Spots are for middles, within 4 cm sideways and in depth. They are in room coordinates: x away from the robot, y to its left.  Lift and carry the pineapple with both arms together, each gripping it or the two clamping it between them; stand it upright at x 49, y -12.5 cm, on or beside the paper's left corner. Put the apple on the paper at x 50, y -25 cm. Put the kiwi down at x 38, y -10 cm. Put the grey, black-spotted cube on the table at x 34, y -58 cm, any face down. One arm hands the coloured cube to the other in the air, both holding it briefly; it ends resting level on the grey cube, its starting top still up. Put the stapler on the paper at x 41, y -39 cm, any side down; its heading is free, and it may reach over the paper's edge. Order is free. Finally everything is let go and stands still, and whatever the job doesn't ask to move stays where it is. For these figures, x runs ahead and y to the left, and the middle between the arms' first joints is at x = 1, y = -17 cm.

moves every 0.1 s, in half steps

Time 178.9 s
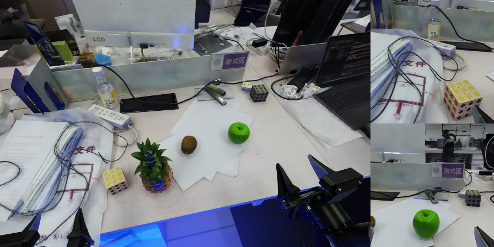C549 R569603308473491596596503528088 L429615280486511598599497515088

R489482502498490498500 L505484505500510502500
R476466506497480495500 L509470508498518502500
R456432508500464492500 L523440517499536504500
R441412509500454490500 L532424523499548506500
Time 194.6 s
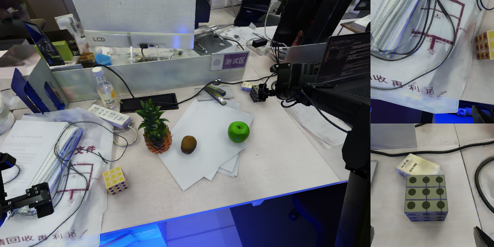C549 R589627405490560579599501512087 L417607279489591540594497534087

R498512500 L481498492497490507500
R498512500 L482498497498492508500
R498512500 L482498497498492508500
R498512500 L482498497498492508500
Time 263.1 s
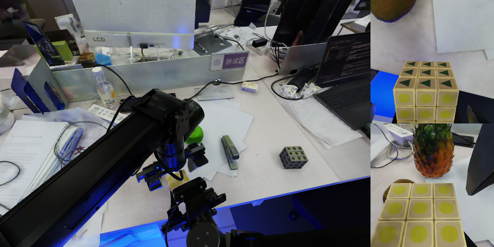C549 R500627298458532585590500545056 L492618300501600499589500546079

R555490511500510498490 L367478482525506517500
R566478568500518498490 L364480488531508516500
R583476596500522498490 L362484485531508516506
R587482588499518496490 L363484484531510516506
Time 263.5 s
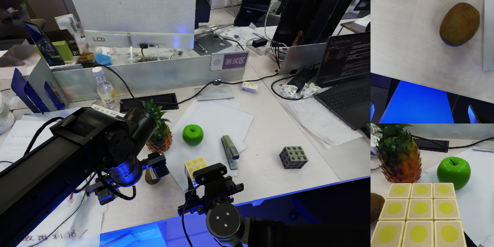C549 R513622309468531589594502533056 L468615294495599514590498544082

R598490574499516496490 L367484482529510518500
R606492563499514496490 L369482483529508520500
R614496555499514496490 L383486485525508519500
R615498549499514496490 L394486488521508516500
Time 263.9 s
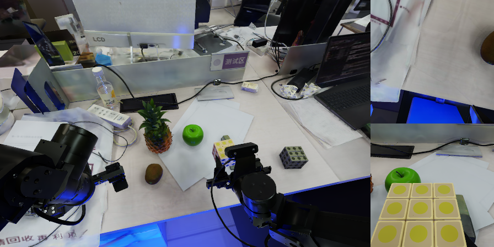C549 R534619322480531593598502521056 L446612289490595529591497541084

R617504535499514496490 L412490491517508516500
R621506526499516496490 L426490494515506515500
R614510510498514498490 L447494498510506512500
R606514498496512497490 L460496498508504510500
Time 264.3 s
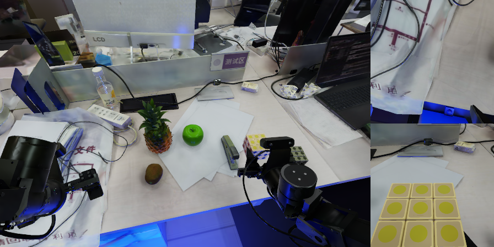C549 R558619326492531595600502508056 L436611287487592536592498539084

R584518488496508497490 L473498501505502507500
R568518485496506497490 L483498503503502507500
R545516486498502498490 L489498506501502506500
R531512490498502498490 L489498506500500508500
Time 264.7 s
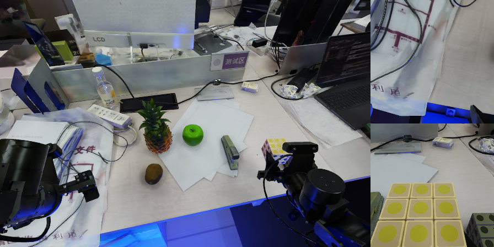C549 R571621324498532595600501502056 L434611287488592537593497537084

R511508494 L489498504502500509500
R503506496 L487498504502498509500
R498506498 L485498503502498509500
R498506500 L485500503500498508500
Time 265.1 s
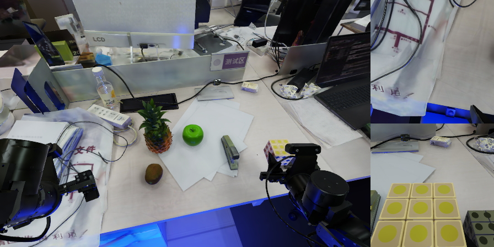C549 R572622324498532595600501501056 L434611287487592537593497537084

R498504500 L485500503500498508500
R498504500 L485498503501498506500
R498504500 L485498503503498507500
R498504500 L487498504503498507500
R498504500 L487498504500498508500
R498504500 L489500504500500508500
R498504500 L487500504500498508500
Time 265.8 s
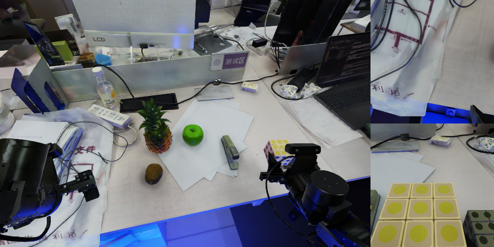C549 R572622324498532595600501501056 L434611287487592537593497537084

R498504500 L485498503500498508500
R498504500 L485498503500498508500
L485498503502498509500
L485498503503498507500
L485498503503498507500
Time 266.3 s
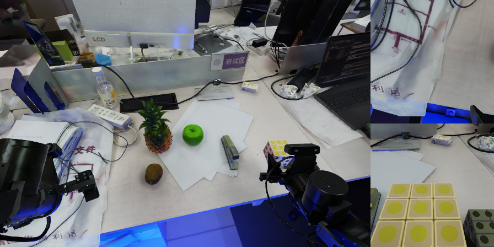C549 R572622323498533594600501502056 L434611287487592538593497537084

L487500504500498508500
L489500504500498508500
L487500504500498508500
L485498503500498508500
L485498503500498508500
R522500504 L485498503501498506500
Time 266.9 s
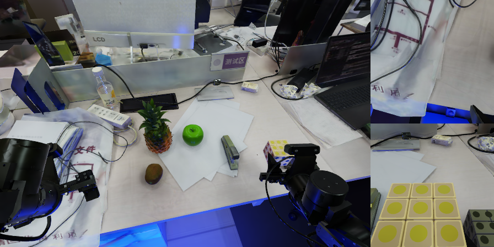C549 R572622324498533595600501502056 L434611287487592537593498537084

R546500507 L485498501500498508500
R569500509 L487498502501498506500
R581502514500498500490 L487498502501498506500
R579504513 L487498502503498507500
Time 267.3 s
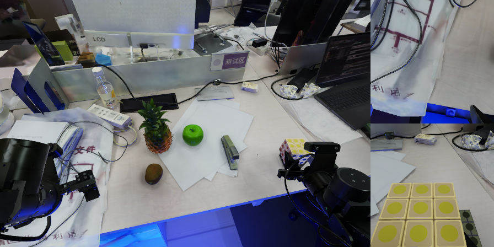C549 R588623326501533594600501499056 L434611287487592537593498537084

R571502514502496500490 L487498502503500507500
R543510510 L487498504500500508500
R521520508504496499490 L489500504500498508500
R503522505 L487500504501498506500
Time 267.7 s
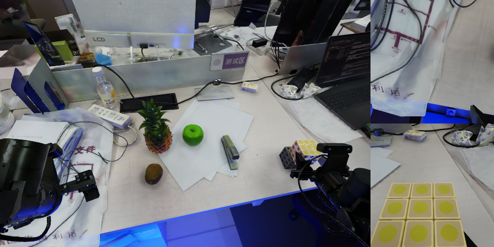C549 R596628327500534594600502499056 L434611287487592537593498537084

R500516502 L485498503501498506500
R500504502 L487498504500500508500
L487498504501498506500
L487498504501498506500
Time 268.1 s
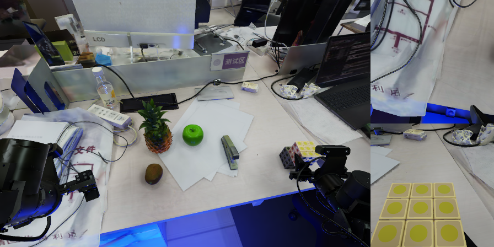C549 R596629327500532595600501499056 L434611287487592537593498537084

L487498502501498506500
L487498502501498506500
L487498502500500508500
L487498502500500508500
L487498502501498506500
L487498502501498506500
L487498504501498506500
L487498502500500508500
L489498502500500508500
L487500502501498506500
L485498503501498506500
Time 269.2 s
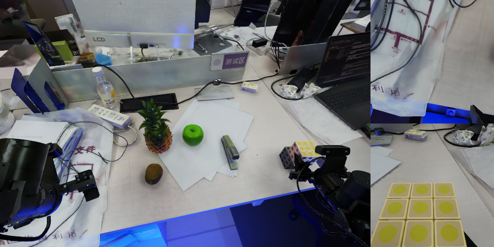C549 R596629327499532595600502500056 L434611287487592537593497537084

R500500500500500500523 L487498504500498508500
R500500500500500500523 L487500502500498508500
R500500500500500500516 L487500502500498508500
L485498501502498509500
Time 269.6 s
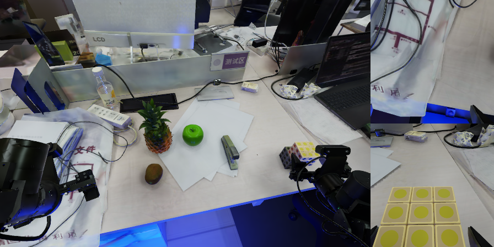C549 R596628327499532595600501500077 L434611287487592537593498537084

L485498501502498509500
L485498503500498508500
L485500503500498508500
R500484490 L485500503500498508500
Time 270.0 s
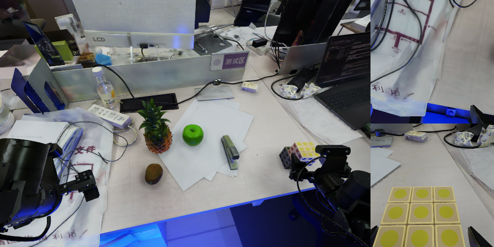C549 R596628327500531595600501500077 L434611287487592537593498537084

R500466478 L485498503501498506500
R499444461496500501509 L485498503501498506500
R500436449493500503509 L487498502501500506500
R497442442491498502507 L487498502500498508500
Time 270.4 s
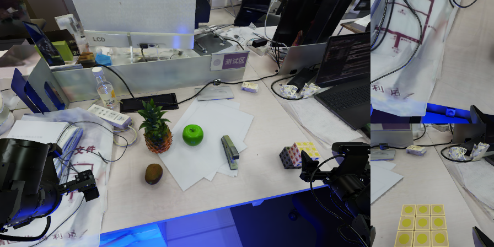C549 R597614320500528596600500500085 L434611287487592537593497537084

R496456438489498504500 L487500502500498508500
R496468446489498504500 L487500504500498508500
R495472454491498502500 L485498503502498509500
R494482466493498503500 L485498503502498509500
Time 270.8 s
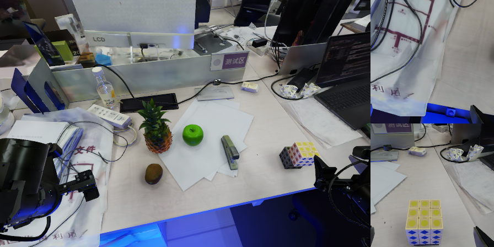C549 R597605311500530595600501500087 L434611287487592537593498537084

R495488475 L485498503502498509500
R496496487 L487500504500498508500
R497500495 L485500503500498508500
L489498502
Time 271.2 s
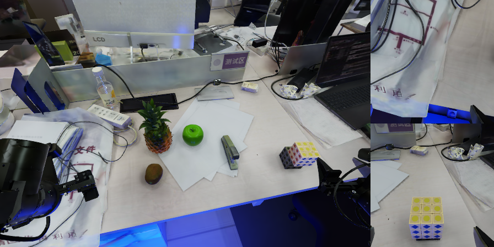C549 R596604309499532595600501500087 L434611287486592537593499538084

L491498502
L491498502
L491500502
L491498502
L491498502
L491498502
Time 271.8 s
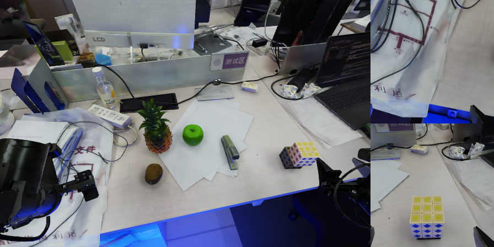C549 R596604309499532595600502500087 L434611287486592537593499538084

L491498502
L491500502
L493500503
L495500503
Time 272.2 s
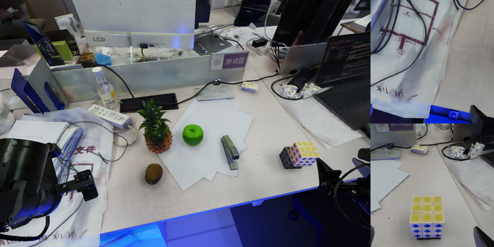C549 R596604309499532595600502500087 L433611287484591537592500538084

L496500501
L498498502
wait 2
L496500501
L496500501
R500518512
R499536524
R502564543
R506574554504502499500
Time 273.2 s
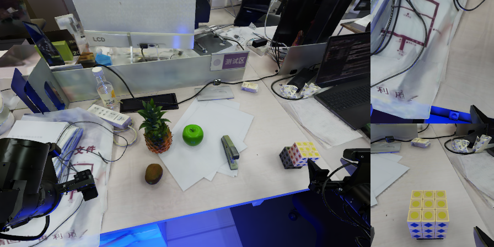C549 R595614314497535594600502502087 L433611287484591538592500538084

R507570558506502499494
R505552558509502498494
R505534550511502496493
R504524542511502496500
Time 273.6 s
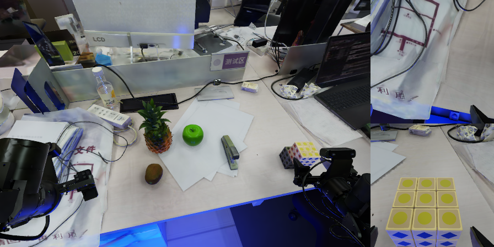C549 R595628324496536593600502503080 L433611287484591538593501538084

R504512531509504498500
R504504523506504499500
R504498511506504499490
R503496505504502499490
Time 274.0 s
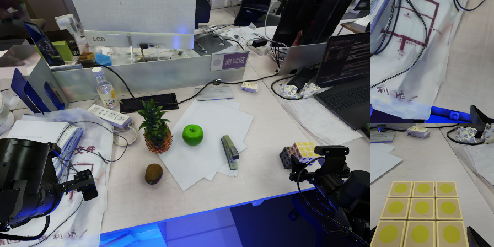C549 R596629327497533594600501502073 L433611287484591538593501538084

R504494503504502499494
hold
hold
hold
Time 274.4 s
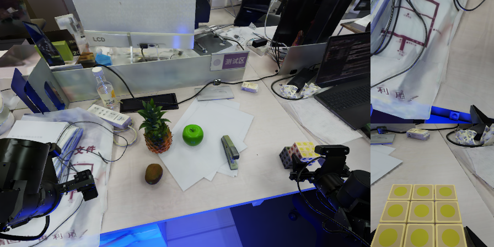C549 R596629328498533595600501502070 L433611287484591538593501538084

R502498498500502500476
R502500498500502500476
R500502498500502502486
R500502498500502502490
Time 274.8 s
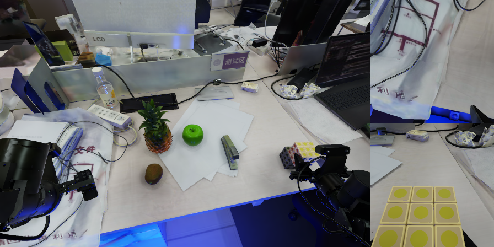C549 R596629328498532595600501502056 L433611287484591538593501538084

R500504498500502502490
R500502498500500500490
R501494506
R500484512
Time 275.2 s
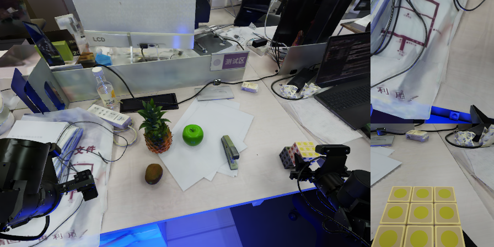C549 R596628328498532595600501502056 L433611287484591538593501538084

R501488525
R502496531
R502506521
R502504511
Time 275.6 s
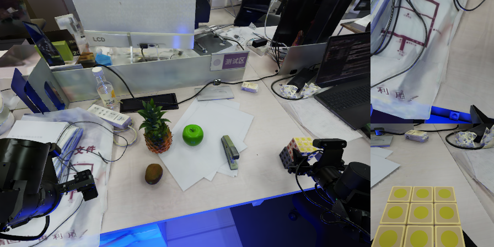C549 R596629332498533594600501502056 L433611287484591538593501538084

R501504504
R500502500
hold
R498502498
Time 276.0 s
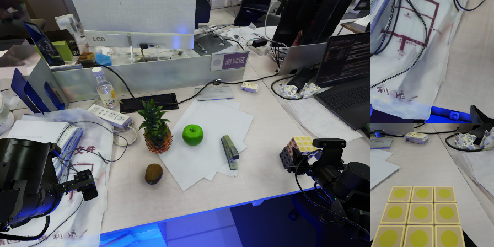C549 R596629333498532595600501502056 L433611287484591538593501538084

R498502498
R498504498
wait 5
R500502498498500502523
R500502498498500502523
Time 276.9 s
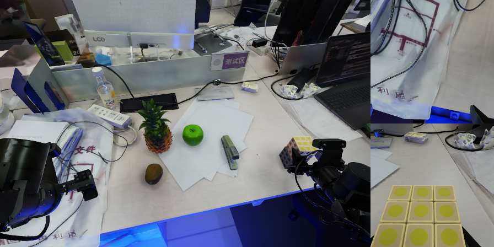C549 R596629332498532595600501501068 L433611287484591538593501538084

R498502500498500502517
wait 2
R502496502
R502496502
R502476490
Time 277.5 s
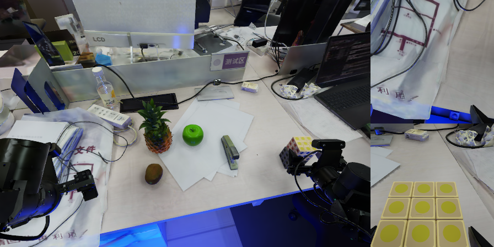C549 R596629332498533594600501502078 L433611287484591538593501538084

R502458480
R501438465500500500508
R501432451498500500508
R499434443496498501506
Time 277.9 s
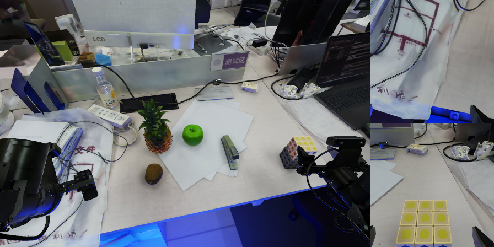C549 R596615325499529596600501501085 L433611287484591538593501538084

R497446440494498501500
R498462449492498500500
R499468455494498501500
R498478467
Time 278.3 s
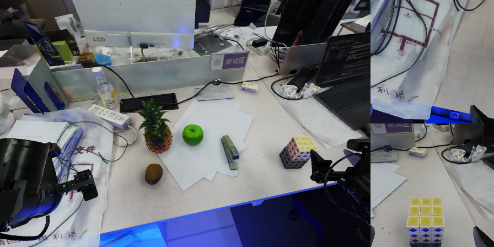C549 R597606316499531595600501500086 L433611287484591538593501538084

R496482477
R496492489
R497494495
R498496500
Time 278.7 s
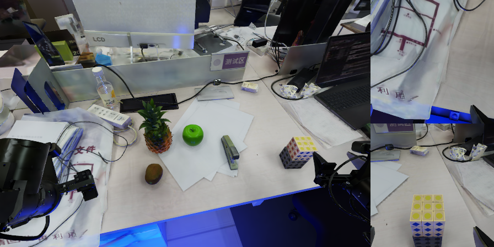C549 R596605314498532595600502501086 L433611287484591538593501538084

R498494500
R500494500
R500494500
R500494500
R498494502
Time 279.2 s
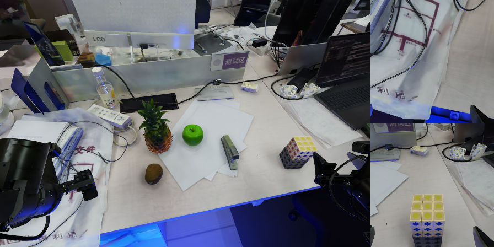C549 R596605314498532595600502501086 L433611287484591538593501538084

R498494502
R500494500
R502494500
R500494500
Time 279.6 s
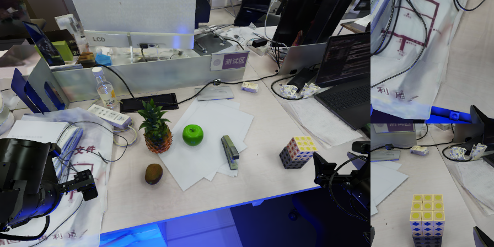C549 R596605314498532595600502501086 L433611287484591538593501538084

R500494500
R500494500
R498494502
R498494502
